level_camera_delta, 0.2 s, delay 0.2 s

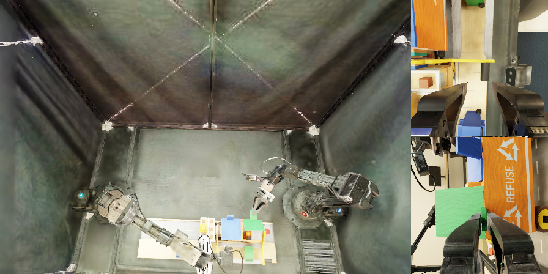R 206 1071 162, -58 29 -76, 1 94 35, 6. L 11 1121 -6, 24 97 1, -2 2 -100, 36. Camera 1240, 0 90 44, 100 0 0

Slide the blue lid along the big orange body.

R494487499538502502494 L500487493498501497501
